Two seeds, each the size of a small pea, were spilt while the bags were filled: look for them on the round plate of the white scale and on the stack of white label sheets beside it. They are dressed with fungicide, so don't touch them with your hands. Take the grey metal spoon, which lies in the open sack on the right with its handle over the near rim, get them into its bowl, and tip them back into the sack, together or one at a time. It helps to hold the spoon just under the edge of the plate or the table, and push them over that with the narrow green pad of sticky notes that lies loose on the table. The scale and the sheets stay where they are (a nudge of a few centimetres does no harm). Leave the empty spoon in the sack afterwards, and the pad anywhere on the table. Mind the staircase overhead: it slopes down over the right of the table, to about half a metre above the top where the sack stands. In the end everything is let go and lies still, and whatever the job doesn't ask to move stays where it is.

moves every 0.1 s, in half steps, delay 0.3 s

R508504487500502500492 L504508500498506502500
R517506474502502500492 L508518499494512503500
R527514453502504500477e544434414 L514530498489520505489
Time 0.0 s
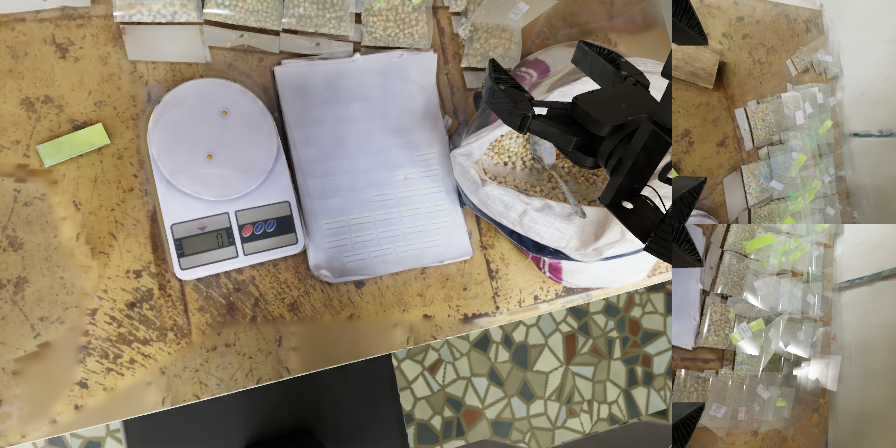C573 R587626319474557578595502530108e637610202 L446627293506560580600500492108e474615175

R535522438502506498481 L518536498487526507489
R522524450498502498487 L512526497491518505491
R520524448496502500478 L512526497491518505488
R530514445500504500481 L518534498489524505491
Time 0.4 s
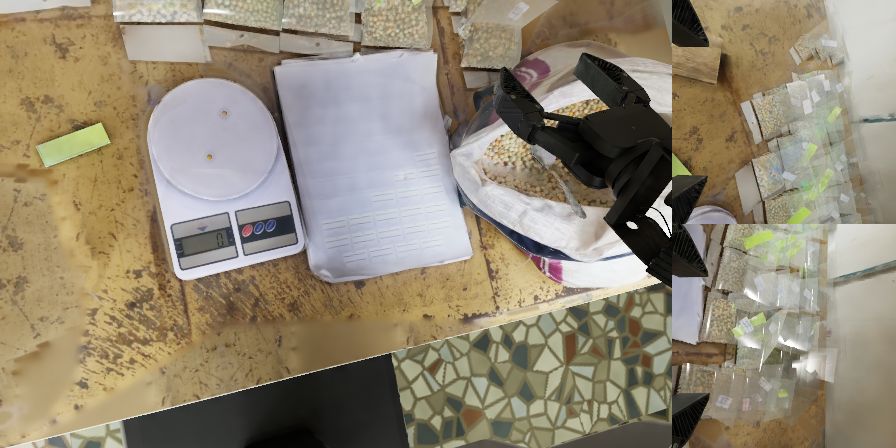C573 R591626314476554581596502527093e642602192 L448631293512564576598503482104e469613174

R526522445498504500486e517418440 L512530497489518505494
R530522445496506500479e512416447 L512528497489518505490
R535526438496506500483 L516530498489522505492
R537528438496508500488 L512530497491520505494
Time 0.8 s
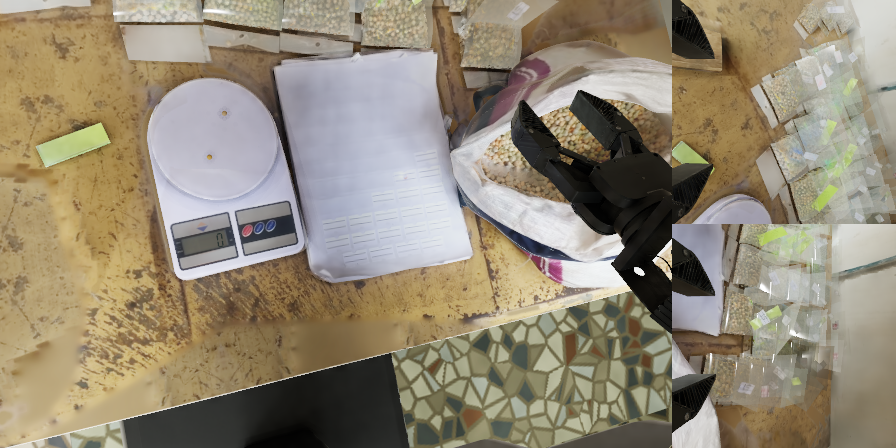C573 R596628304478553582597502525069e644587176 L450636293520569570594506468091e461609173

R538530434492510499486 L514530498491520505490
R540528434492512499489e498416468 L517532496489522505491
R539526438492512499493e504420480 L514530498489520505493
R537528436488510499493 L514530500489522507490
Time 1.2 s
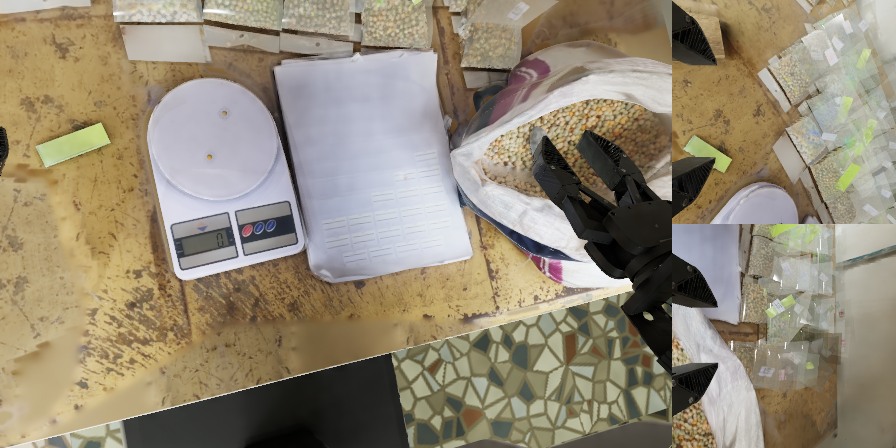C573 R603631294482553583598501520050e644571165 L452641292526574562589507454082e453605174

R541526436488512499495 L516534500489524507492
R538522448492512497500 L510528499489520505494
R531518455492510497500e513452506 L510532497489522507490e459474528
R527516457492510499500e523452513 L516538500487528509491
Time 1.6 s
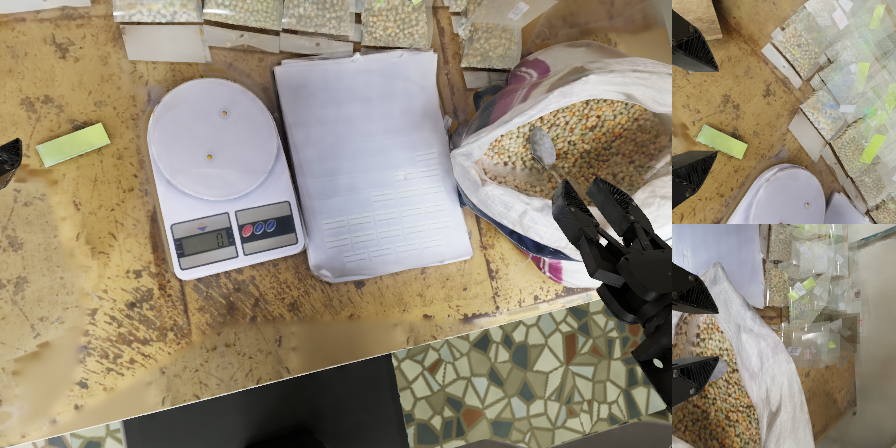C573 R611635282489557582599502512039e643556160 L456648292532580552580507440072e445601177

R511514471494504499500 L518542498485530508486
R504510486 L516536500487528509490
Re519494512 L510524499491520507494
Re522492517 L506520501493516505491
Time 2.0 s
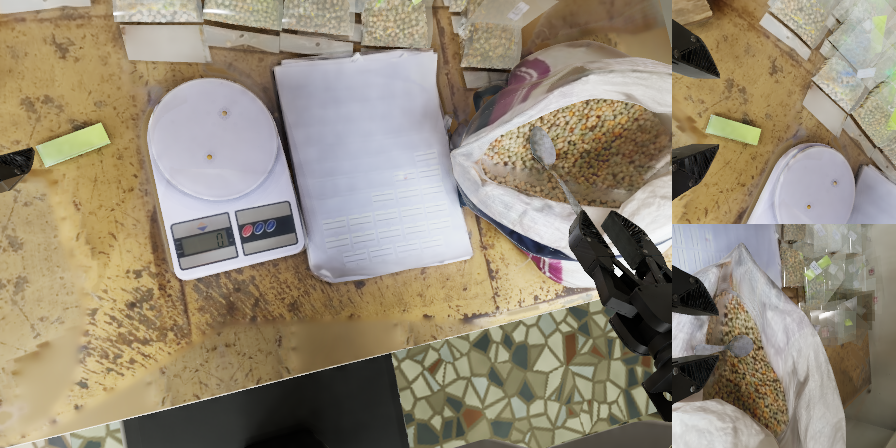C573 R617638274496560580600501504037e643547160 L459655292536585538567505426061e437596183

R498502498 L506520501493514505492
L504518500493512505494
L506514501496512504500
L502510500498508502500
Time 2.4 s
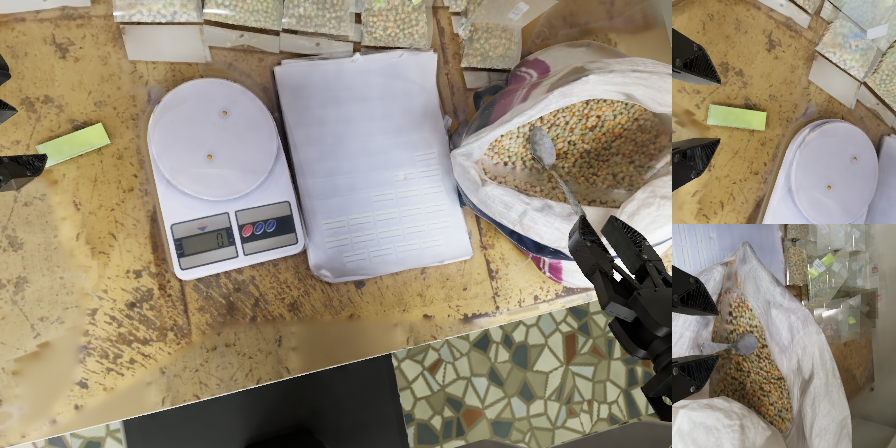C573 R617639274496561579600501504037e646546161 L461660291537589527556502417050e433593190

L500510500498506502500
Re517494512 L500512500496508504500
Re519494514 L502512500496510504500
L502508500498508504500
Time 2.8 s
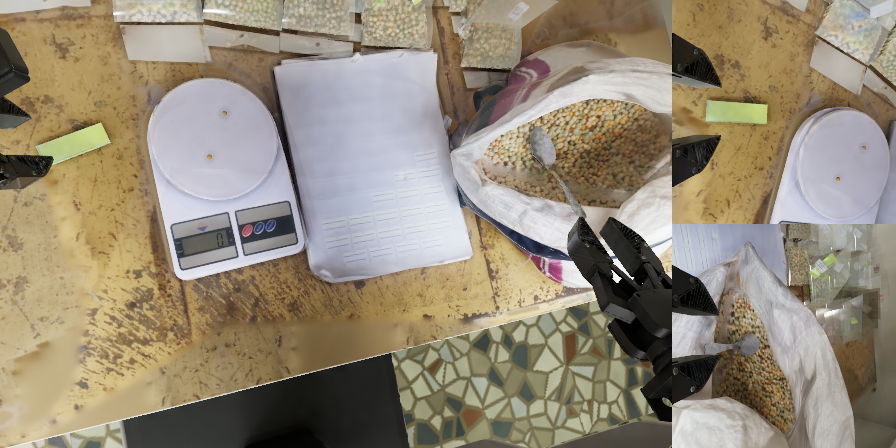C573 R617639273496561579600501504037e646546161 L463663291537590522550501413046e432592194

L500504500
hold
hold
hold
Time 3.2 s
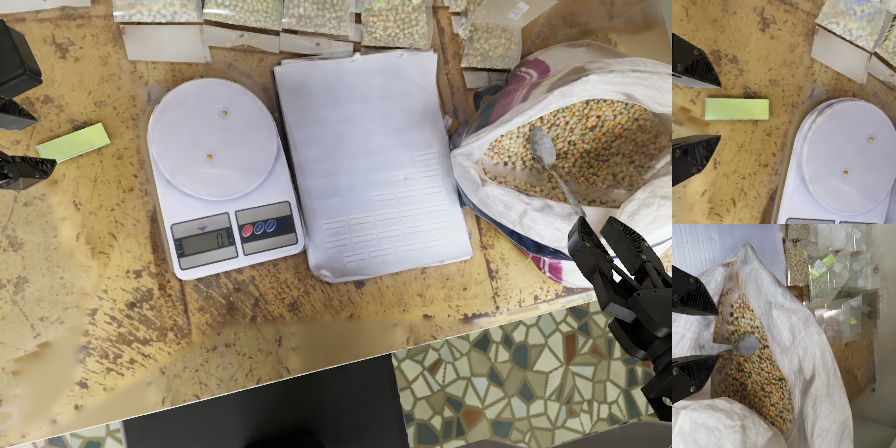C573 R617639274496561579600501504037e648545163 L463665291537591518545499411046e431592196

hold
hold
hold
R503514508 L502518504500500500494
